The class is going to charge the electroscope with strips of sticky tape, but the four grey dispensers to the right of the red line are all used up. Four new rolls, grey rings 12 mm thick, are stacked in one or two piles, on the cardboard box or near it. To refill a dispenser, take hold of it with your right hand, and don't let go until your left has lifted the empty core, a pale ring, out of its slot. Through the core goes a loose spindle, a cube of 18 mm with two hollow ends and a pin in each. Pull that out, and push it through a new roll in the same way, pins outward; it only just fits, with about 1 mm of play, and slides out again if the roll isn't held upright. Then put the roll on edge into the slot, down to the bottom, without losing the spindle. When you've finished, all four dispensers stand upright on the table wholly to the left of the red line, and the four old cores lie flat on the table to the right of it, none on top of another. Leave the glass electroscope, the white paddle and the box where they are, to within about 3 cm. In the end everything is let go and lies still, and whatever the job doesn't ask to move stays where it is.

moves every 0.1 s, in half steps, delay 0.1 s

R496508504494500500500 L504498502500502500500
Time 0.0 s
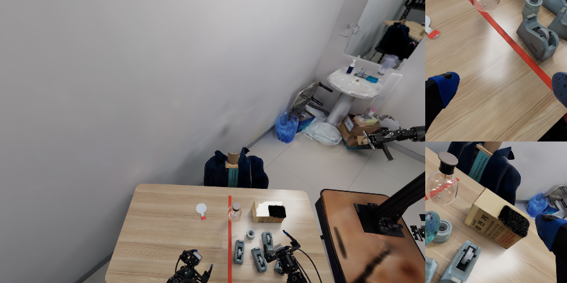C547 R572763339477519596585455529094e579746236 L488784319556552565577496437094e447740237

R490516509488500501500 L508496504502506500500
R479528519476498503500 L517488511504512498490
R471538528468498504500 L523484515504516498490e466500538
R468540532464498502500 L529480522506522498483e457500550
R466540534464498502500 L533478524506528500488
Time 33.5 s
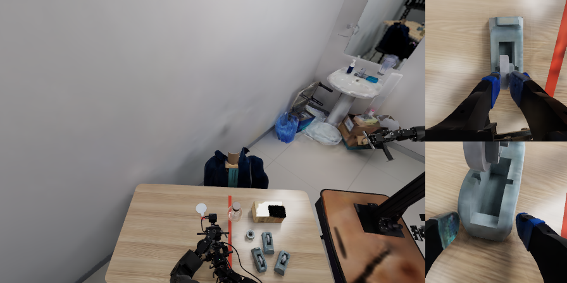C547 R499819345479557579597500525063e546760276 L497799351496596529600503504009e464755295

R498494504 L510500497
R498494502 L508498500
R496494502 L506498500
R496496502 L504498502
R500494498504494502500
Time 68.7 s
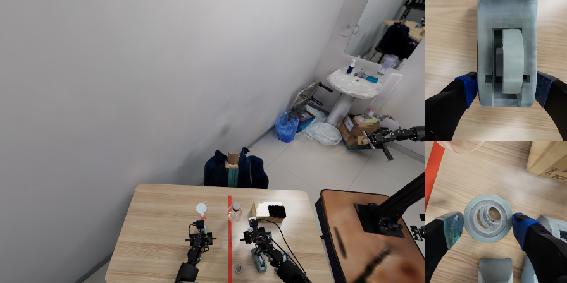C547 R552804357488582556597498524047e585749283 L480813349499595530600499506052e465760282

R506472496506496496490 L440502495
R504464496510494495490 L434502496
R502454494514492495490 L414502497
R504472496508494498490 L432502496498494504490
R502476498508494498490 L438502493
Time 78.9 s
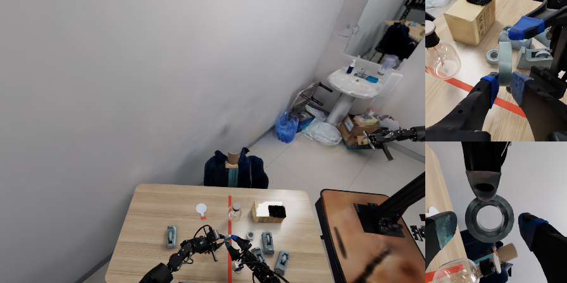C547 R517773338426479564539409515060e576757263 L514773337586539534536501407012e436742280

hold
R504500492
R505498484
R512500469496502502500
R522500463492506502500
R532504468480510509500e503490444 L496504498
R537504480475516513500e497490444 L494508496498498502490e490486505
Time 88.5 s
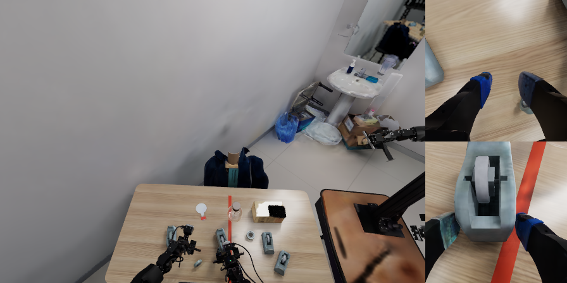C547 R512816342481560577597499525053e551762262 L468799341519591537595492471028e431735279

R439488525508496506490e478498545 L517498559490478501500
R455492524510496501490 L512502569486470505500
R469498518508498502490 L534502566486468505500e568540568
R479500513506496502490 L551502553486468503500e574534566
R489498513506498502490 L575508524486472501500
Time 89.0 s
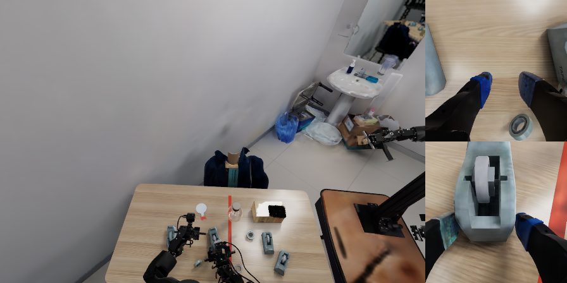C547 R502818344480560578597500525053e546761270 L471801354506596528600495495028e442743291

R491498511506498504490 L580510506490478503500
R492498508 L578512490490484501500
R492498506 L565512488490486501500
R492496506 L553510489492488500500
R492496504 L548508491494490500500e558528497
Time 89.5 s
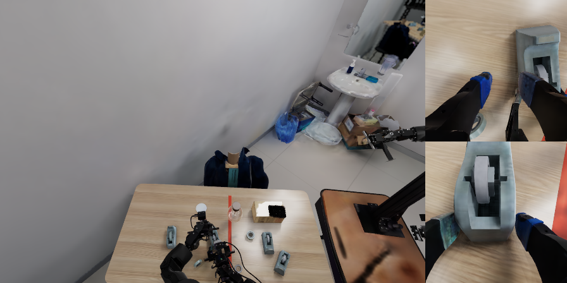C547 R502820345480557579597500525053e546761273 L486803354499598520599499514028e455749299

R492498502 L542508490494490498500
R492498502 L539512482492490496500
R494498502 L529512484492494498500
R494498502 L523510489494494498500
R494498500 L518508491496494498500
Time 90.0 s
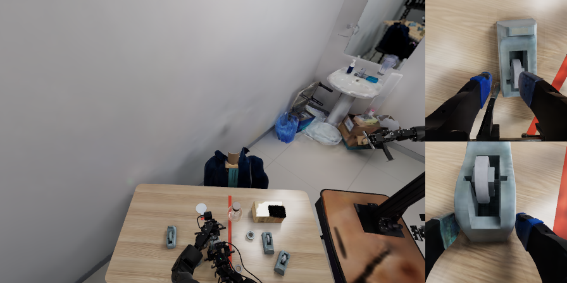C547 R502820346480557580597500525053e546761274 L494804354496598518598501519028e466753299

R494500500 L517508489496494498500
R496500500 L517508487494494498500
R496500500 L519508489494494498500
R496500500 L512506491496496498500
L506506492
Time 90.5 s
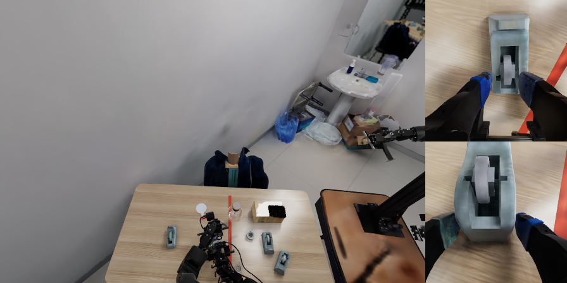C547 R501820346479556580597500525053e546761274 L498804353495599516597501523028e471755298

L500506494
L500504494
L500504494
L500504496
L500502496
hold
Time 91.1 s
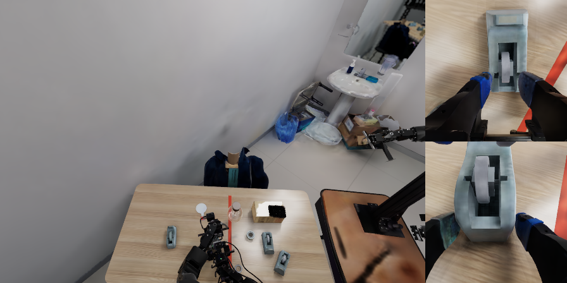C547 R501820346479556580597500526053e546761275 L498805352496599515597501523028e472755298

hold
hold
hold
L502506502500498500500
L506512502502496500500
L504510500
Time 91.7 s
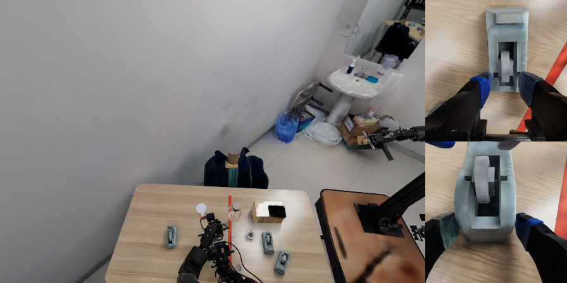C547 R501820346479556580597500526053e546761275 L498806352496599515597501524028e473755298

L506512496
L502514498500498502500e522506491
L504516498e525506489
L510516495
L506514496
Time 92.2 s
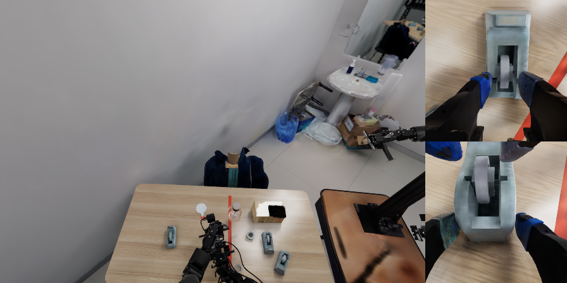C547 R501820346479556580597500526053e546761275 L499808352494599516596501527028e476756296

L500508500500500498479
L500504500500500500479
L502502498500500500489
hold
hold
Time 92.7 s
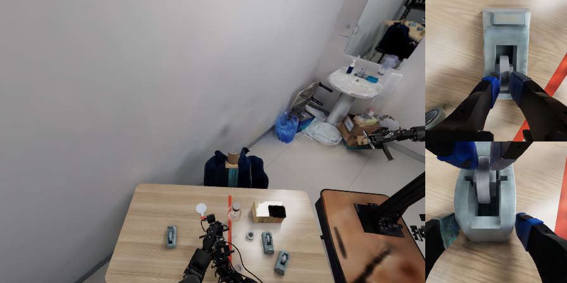C547 R501820346479556580597500526053e546761275 L499810352495599516596501527009e477757296

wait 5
L500498500500500500491
L500496500500500500491
L500492500500500500492
L500488500
L498484504504500502492
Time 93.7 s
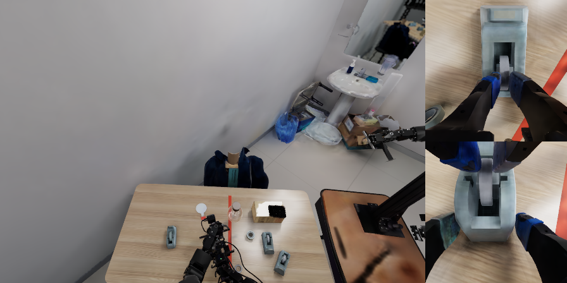C547 R501820346478556580597500526053e546761275 L500809351495599515596500527009e477757295

L498482506506500502492e508504494
L498478504506500502492e509506489
L502478500506500500492
L504472502510502501492
L500468502514502503492
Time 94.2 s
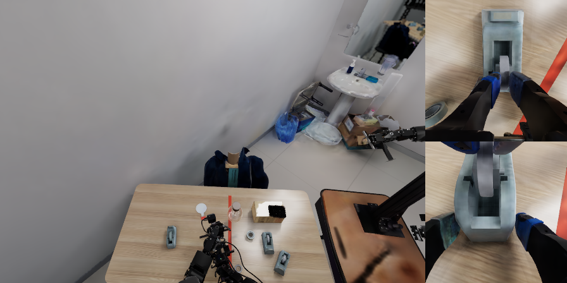C547 R501820346478556580597501526053e546761275 L500805352494598519596501527009e478758293

Re509500510 L498472502514504503492
Re509500512 L496480500510502503492e513508477
R502500502500498496515 L496490500506502502492e517506483
R504500502500500498515 L506498498
R504500502500502500513 L504498500
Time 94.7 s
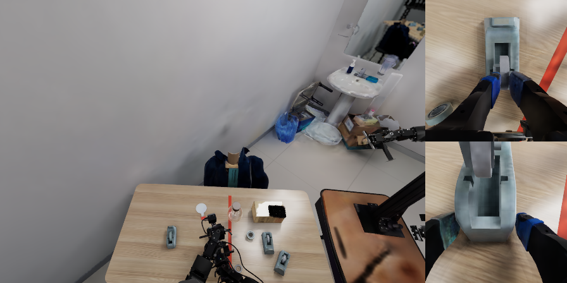C547 R500820346478557579596501526059e547760276 L499801351491596527597502525009e479759290

R504500502 L498496504
R504502500 L498496506
R504502500 L498496504
L498496504
R504494498504496500500 L498496504
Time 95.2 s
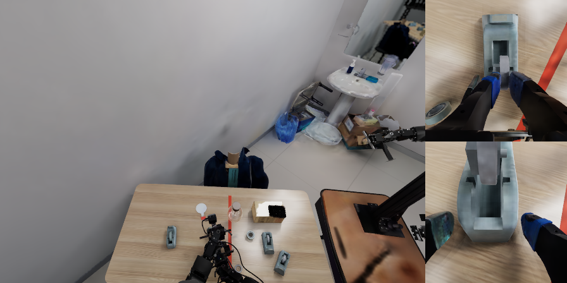C547 R500819346478557579596501526066e547761276 L500801351492596527597501525009e479759289

R504488494506490500500
R505480488512480499500 L500498500502500502492
R505470482518470501500 L498500500504502504492
R509470473520466501500 L502498498508506504492e513506479
R512470471520466499500 L504496494510510503492e512510471
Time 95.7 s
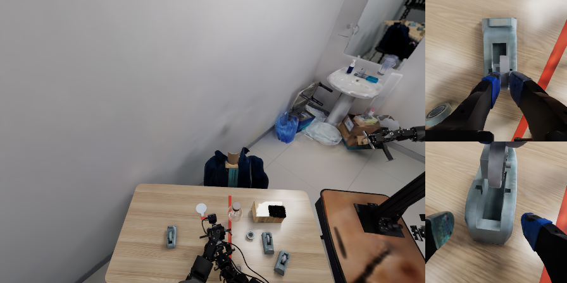C547 R501814344465548581591498540066e555761274 L499800352491595530597501524009e479760289

R519464473522466499500 L509496489514512499492
R529456476524468501500 L507494490518514501492
R545454484524474501500 L507494488518516503492
R553452487522478499500 L507494486514518503492
R549458489518482499500 L503494488510516503492
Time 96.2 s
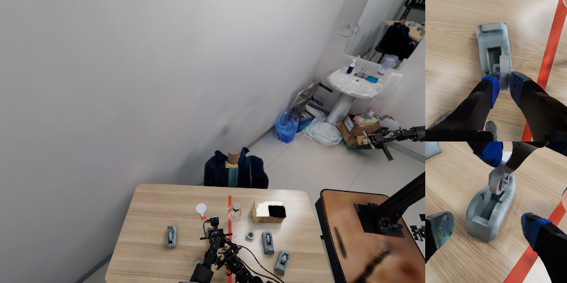C547 R507803340445531577578488561066e572758272 L501798351494590543599500513009e479762282

R548456491520482501500 L503492490510516501492
R550452493522482501500 L506488492512518501492
R550458495518486499500 L505488490510516501492
R540460496520484499494 L507484488510522501492
R530458496524480499494 L511480487510526499492
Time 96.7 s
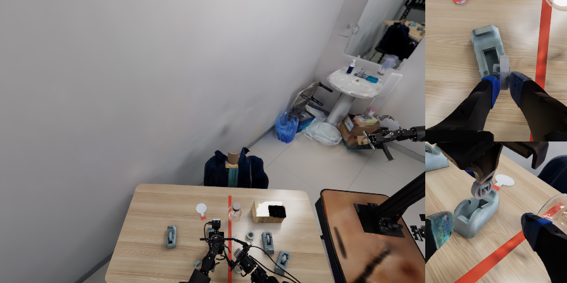C547 R518792338433517572569477569065e585752270 L502795349501585552600500498009e475762277

R516468497522480499486 L511476485510528499492
R504476500520482499489 L511474485510530501492
R496482500520482499484 L511472485508530502492
R494482498520482499489 L511472485506528500492
R492486498516484497486 L511470485504528500492
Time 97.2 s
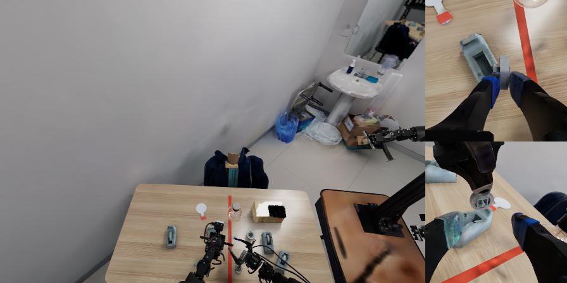C547 R520784337422504563557462573045e589749272 L506788346515581556597500474009e469762275

R490488501514486499491 L509472485502528502492
R494492500508492500495 L506480492502518502492
R492498504 L504480498502514500492e477492515
R488502505500496500500 L508480496502516500492e475492517
R488500505 L504478498504516502492
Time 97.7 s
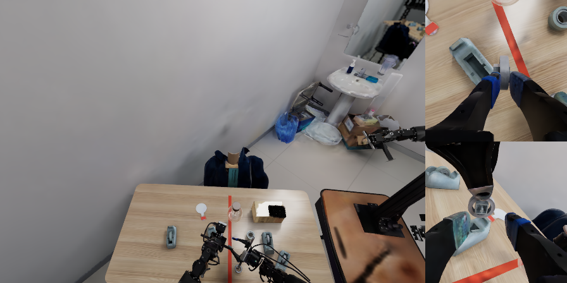C547 R518781338418499557551456574034e589748275 L508784343526581553590499457009e464761276

R492502504 L504484498504512502492
R490502505 L504486498502510502492
R488504505 L506486496502512500492
R488504507 L506484498502512500492
R490504507 L502488500502510500492
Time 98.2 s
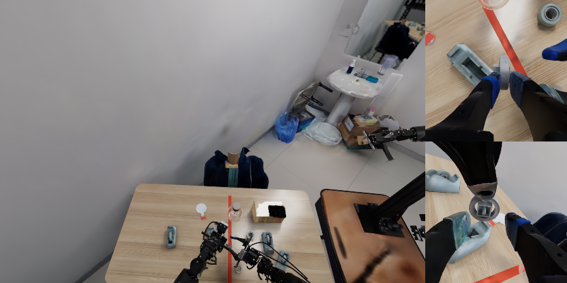C547 R516781339417498556551456574034e587749276 L509781342531581550585500448009e461760278

R492504504 L502488502502508500492e479490515
R494504502 L498492502e481492513
R498506500 L498494502
R500506500
R500506498
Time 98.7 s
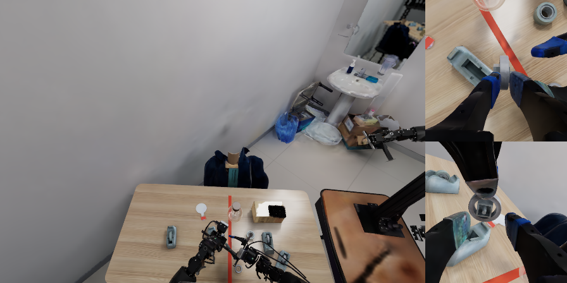C547 R515781340417498556551456574034e586750277 L509779342533581549583500444009e458759280

R498504498
hold
hold
hold
hold
R496506500500500498484
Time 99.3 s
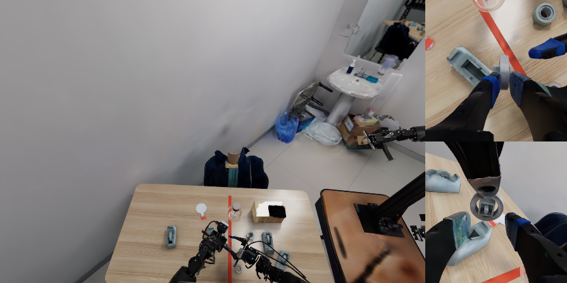C547 R515781340417499556551456574034e586750277 L509779342533581549583500444009e458758280

R492510502502500500484
R494508502502500500490
R494502504502500500489
R494496506502500500490 Le486492509
R494496506509500512495 L500500500507500512492e489492513
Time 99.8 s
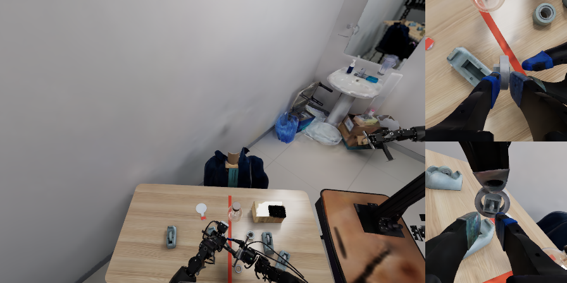C547 R513783340417500555550456575011e584751278 L510779342533580549583500444009e458758280

R498500504515500521500 L500500500515500523492
R500506504515502523500 L508500496517502523492
R502506506515504523500 L510502493515502521492
R500502506517504525500 L512500493513500521492
R500504506517502525500 L514500493513500521492
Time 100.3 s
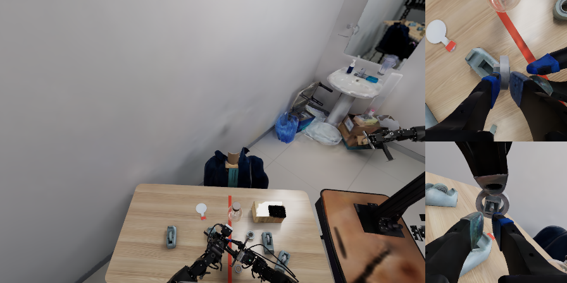C547 R512784340418479553556456570008e576755280 L508779342517578560581524446009e458758282

R500502508511502513500 L514500495509502510492
R500502508 L510502495
R502496506
R504496504
R504496504 L502504498
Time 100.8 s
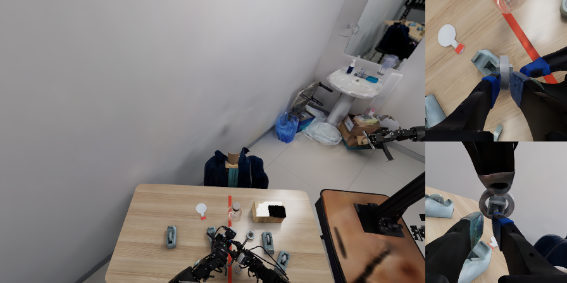C547 R511785340420469552560458568008e567757283 L510779341512576564578533447009e460758283

R504496504
R502498502
hold
hold
hold
